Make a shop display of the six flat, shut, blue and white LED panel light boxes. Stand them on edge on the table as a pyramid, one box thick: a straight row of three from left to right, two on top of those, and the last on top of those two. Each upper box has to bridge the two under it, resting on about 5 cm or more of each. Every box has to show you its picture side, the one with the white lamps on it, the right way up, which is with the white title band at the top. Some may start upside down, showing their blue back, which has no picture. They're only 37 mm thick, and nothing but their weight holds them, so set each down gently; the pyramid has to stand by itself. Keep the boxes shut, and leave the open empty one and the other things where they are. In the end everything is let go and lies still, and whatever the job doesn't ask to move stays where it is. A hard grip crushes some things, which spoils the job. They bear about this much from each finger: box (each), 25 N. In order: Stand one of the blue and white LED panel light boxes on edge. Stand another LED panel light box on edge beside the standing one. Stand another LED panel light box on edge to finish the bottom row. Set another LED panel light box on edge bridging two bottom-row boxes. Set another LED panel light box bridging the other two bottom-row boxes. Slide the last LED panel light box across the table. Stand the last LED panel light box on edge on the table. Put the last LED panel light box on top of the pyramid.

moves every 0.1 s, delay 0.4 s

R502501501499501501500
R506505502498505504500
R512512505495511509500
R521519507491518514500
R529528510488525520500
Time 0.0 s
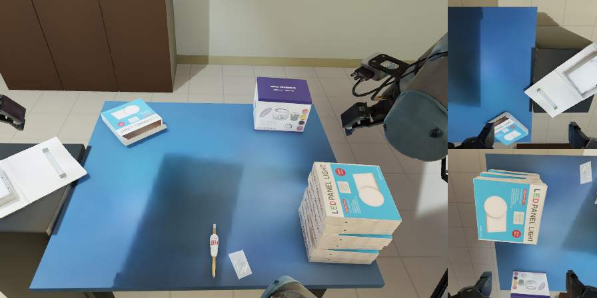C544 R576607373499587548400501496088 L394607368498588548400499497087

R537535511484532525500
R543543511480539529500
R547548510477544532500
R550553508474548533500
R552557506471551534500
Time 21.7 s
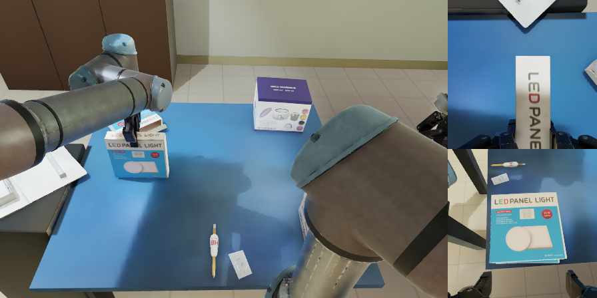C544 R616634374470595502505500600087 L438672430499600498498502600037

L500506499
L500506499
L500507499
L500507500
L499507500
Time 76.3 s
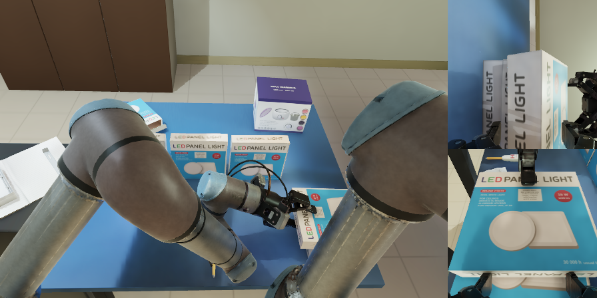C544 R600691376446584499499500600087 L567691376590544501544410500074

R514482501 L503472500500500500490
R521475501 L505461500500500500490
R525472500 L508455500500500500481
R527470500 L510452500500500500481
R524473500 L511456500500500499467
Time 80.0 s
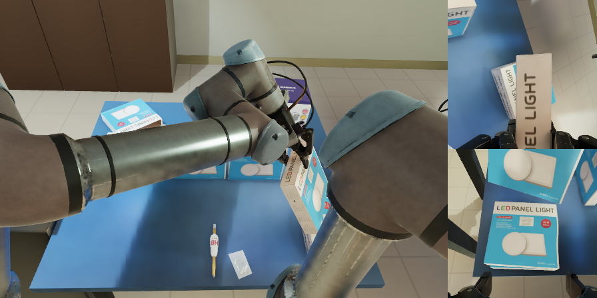C544 R616659376460592500499500600087 L551643382549585480578448467037

R507481500500500495500 L476476507513524518500
R506482500500500496500 L478477507513524517500
R506483501500500496500 L479478507514524516500
R505485501500500497500 L481480506514524515500
R505486501500500497500 L482482506514523514500
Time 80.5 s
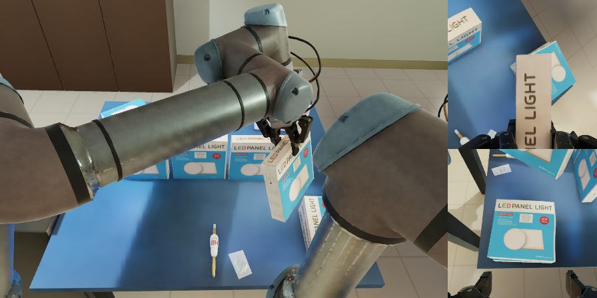C544 R619652376465594500499500600087 L542634384526595482576468443037

R504488501 L485485505513520511500
R503490500 L488488505511517509500
R502493500 L492492503508512506500
R501496500 L495494502505508504500
R500498500 L497497501503504502500
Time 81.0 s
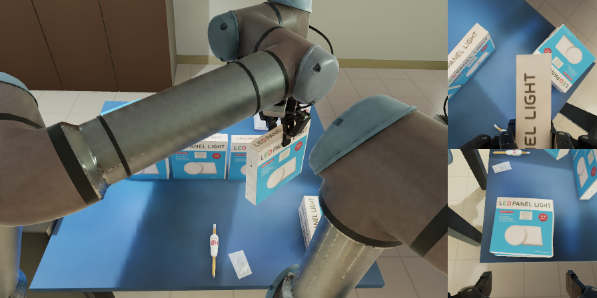C544 R621647376469595500499500600087 L536626386506600493561491421037

hold
hold
hold
hold
hold
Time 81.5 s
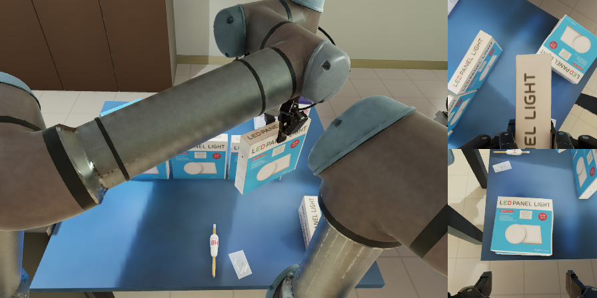C544 R622645376469595500499500600087 L534624387500600500553500415037

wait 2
L498500503500501500500
L490501511500503500500
L479501522500506500500
L464502536499509500500
L448504549499513501500
L433505559499516501500
L419506567499519501500
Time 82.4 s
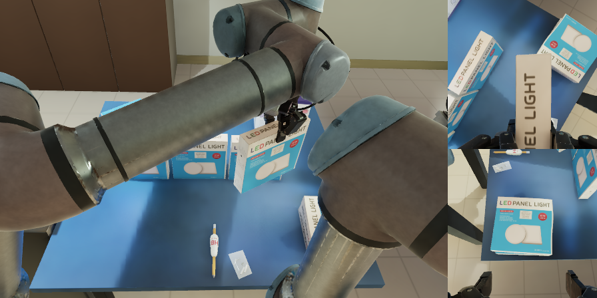C544 R621645376469595500499500600087 L533624388500600500552500415037

L408507570499521500500
L399507571499522500500
L394507568499523500500
L392508563499522500500
L393507556499522500500
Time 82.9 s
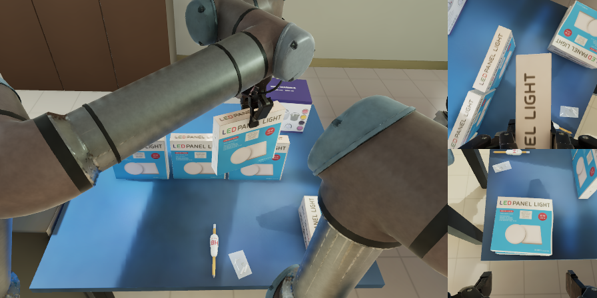C544 R622645376469595500499500600087 L517625403500600500539500408037

L399507548498520500500
L409507539498518500500
L424506530499514500500
L444504521499511500500
L464503513499507500500
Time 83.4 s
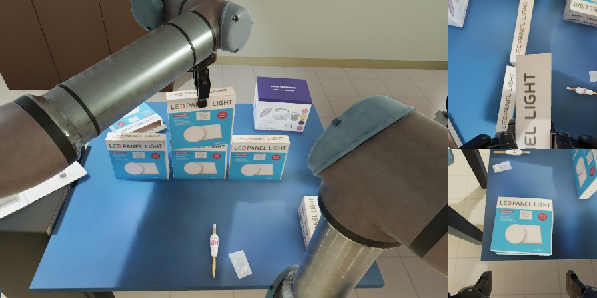C544 R621645376469595500499500600087 L486626423500600499517499401037

L479503507499504500500
L489503504
L495502502
L497501501
L499501501
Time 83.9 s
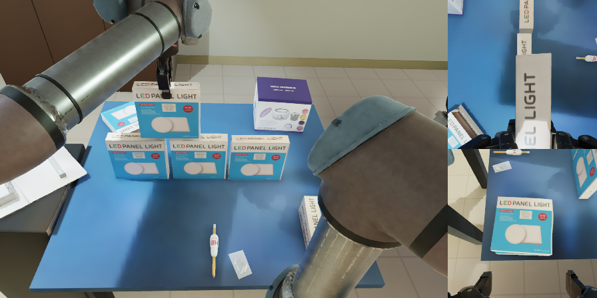C544 R621645376469595500499500600087 L465627431500600498503498400037

hold
hold
hold
hold
hold
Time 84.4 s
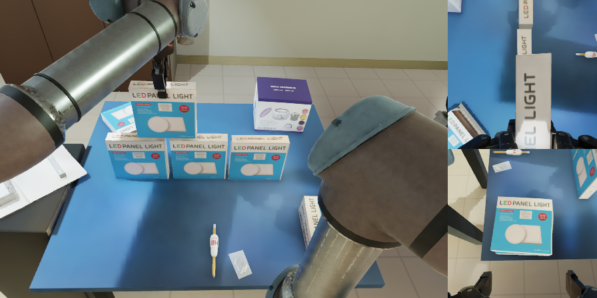C544 R621645376469595500499500600087 L463628432500600498501498400037

hold
L500501500
L500502500501500500500
L500502500
L500503500
L499502499502501500500
hold
L500501499
L500501499
L500502499
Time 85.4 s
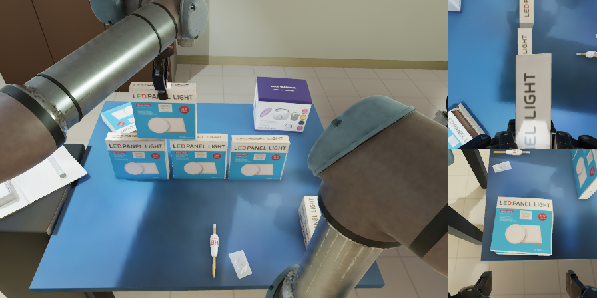C544 R621645376469595500499500600087 L463629432499600498501498400037

L500502500
L500502500
L500502500
L500502500
L500503499
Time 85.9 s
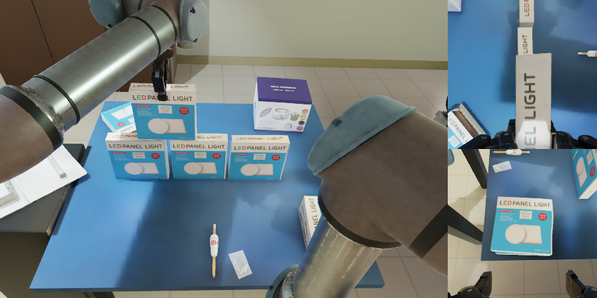C544 R621645376469595500499500600087 L463630432499600499501499400037

L500503499
L500500500
hold
L500499500
L500498500
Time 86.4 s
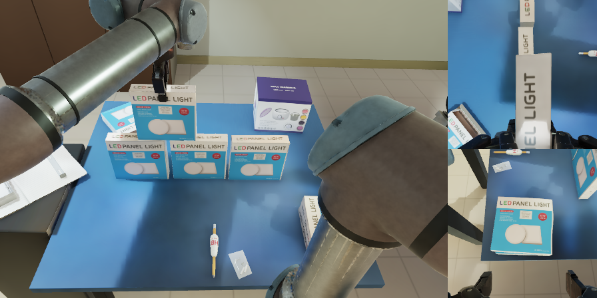C544 R621645376469595500499500600087 L463631432500600499501499400037

hold
hold
L500499500500500500525
L500499500500500500525
L500499500500500500525
L500499500500500500525
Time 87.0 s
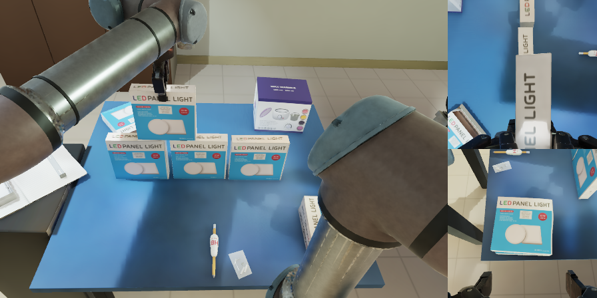C544 R621645376469595500499500600087 L463630432500600499501499400037

L500494500500500500540
L500488500500500500529
L500478500500500500525
L500470499500500500525
L500462495500500500519
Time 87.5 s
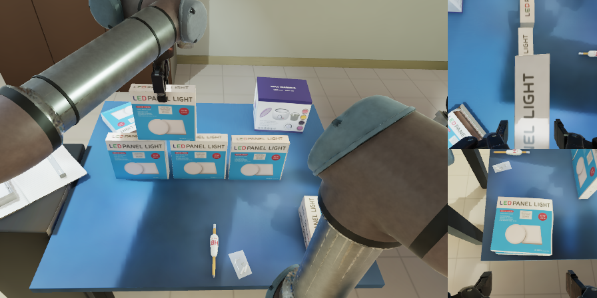C544 R621645376469595500499500600087 L463630432500600499501499400062

L500457491
L501455482
L501455474
L501455464
L501455456
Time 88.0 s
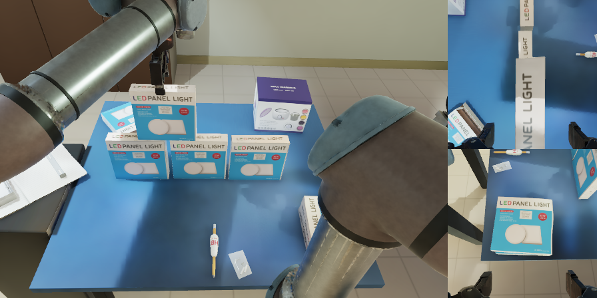C544 R621645376469595500499500600087 L463623432500600499501499400087

L501461456
L501466458
L500477469
L500485480
L500492488
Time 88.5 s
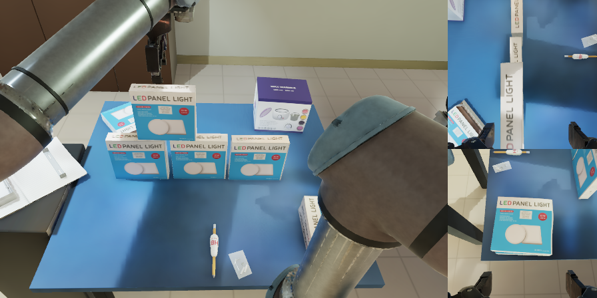C544 R621645376469595500499500600087 L463608423500600499501499400087

L500496494
L500498496
L500498498
hold
hold
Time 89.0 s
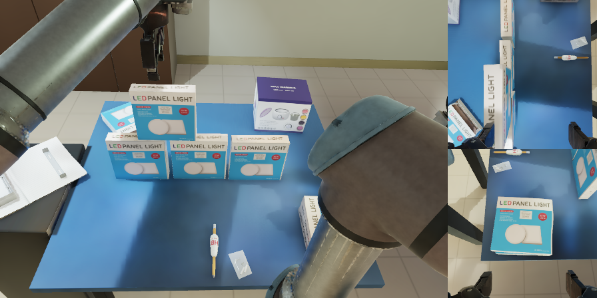C544 R621645376469595500499500600087 L463603416500600499501499400087

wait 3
L502501501
L506505503500498499500
L514510506501496498500
L524517510502493497500
L534526513502489496500
L544534515502486495500
L554541517502483493500
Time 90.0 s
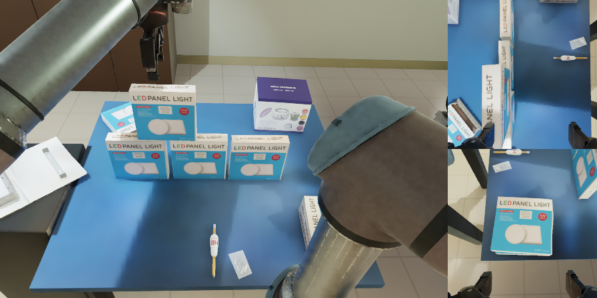C544 R621645376469595500499500600087 L464602415500600500502500400087

L563547517502481492500
L571553516501478490500
L577558514501476489500
L583563510500474488500
L587567506499473486500
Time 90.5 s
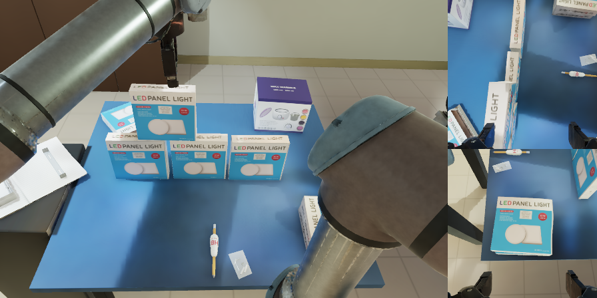C544 R621645376469595500499500600087 L474610418505600502513502401087

L590571500498471485500
L592573494496471484500
L592575488494470484500
L591576481493470483500
L588575474491470483500
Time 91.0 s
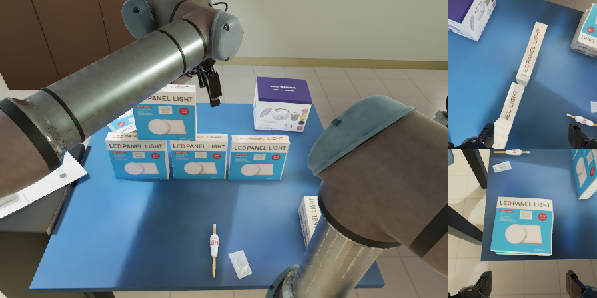C544 R621645376469595500499500600087 L498627422516599506538500407087

L585574467489470482500
L580573461488471482500
L575570455486471482500
L569568450485473482500
L563564446483474483500
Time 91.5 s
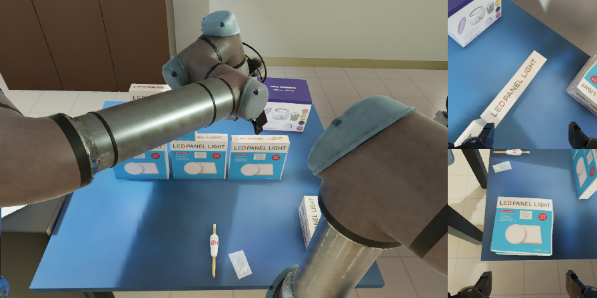C544 R621645376469595500499500600087 L528650418532594508565484426087

L556560443482476484500
L549555441482477485500
L542550440482479486500
L536546441482481487500
L530541443482483488500
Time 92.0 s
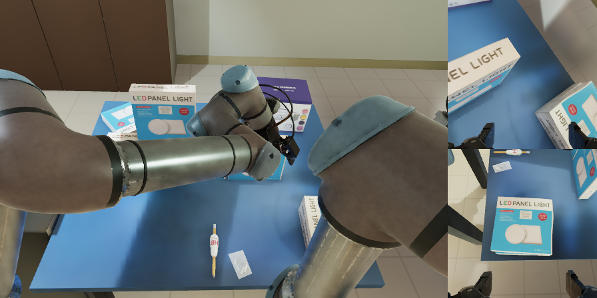C544 R621645376469595500499500600087 L548668405546589506578463449087

L524536446483485489500
L519531451484487491500
L514526456486489492500
L511522463488491494500
L507518470490493495500
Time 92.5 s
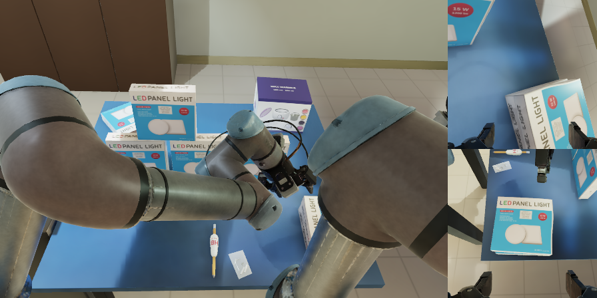C544 R621645376469595500499500600087 L560682388558582501579444475087

L505513478493495497500
L503509486495497498500
L501506492497498499500
L500505496
L500504498
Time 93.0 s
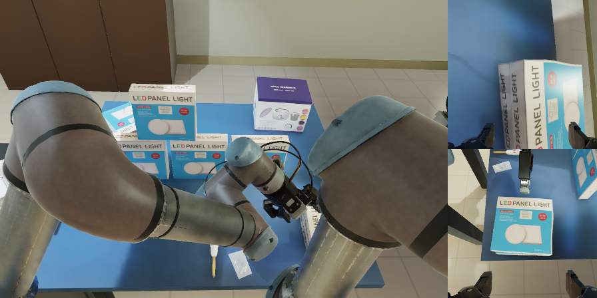C544 R621645376469595500499500600087 L565689375564576497576436492087

L499504499
L499503499
L499502500
hold
hold
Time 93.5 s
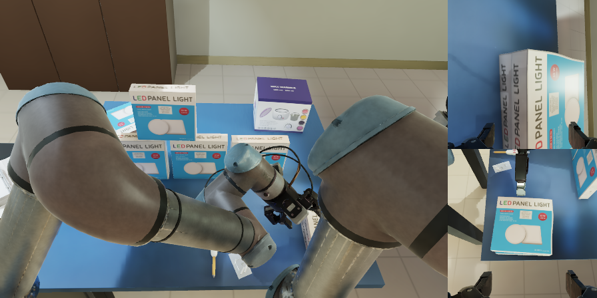C544 R621645376469595500499500600087 L566691373566575496575434496087

hold
R501530501500501504500
R497593500500503515500
R485651493500506526500
R484637493500505524500
R484604492500504518500
R479586489500504516500
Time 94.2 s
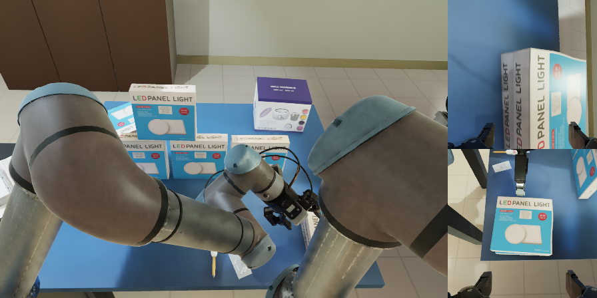C544 R622647376468595500500500600087 L565691372566575496575434496087

R484556492500503510500
R489538494500502507500
R493522496500501504500
R496511498
R498506498
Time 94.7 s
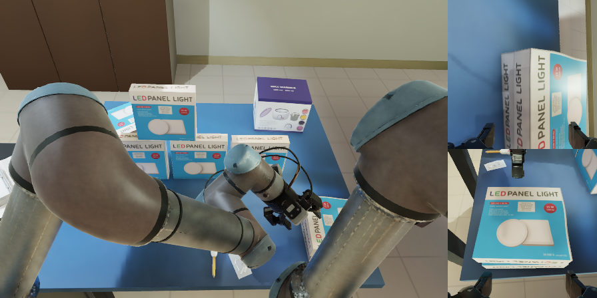C544 R618682375450586502504500600087 L565691372565576496575434496087

R499503499
hold
hold
hold
hold
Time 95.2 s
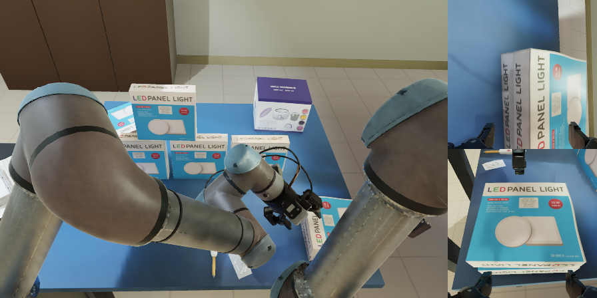C544 R616690373446584503505500600087 L565691373565575496575434496087

hold
R500505500 L501504501500500497495
R499510501 L502508502500500495495
R499516501 L503512503500500492495
R498519501 L502517504499500491490
R496521501 L503518505499500490500
R495522501 L503518505499499490500
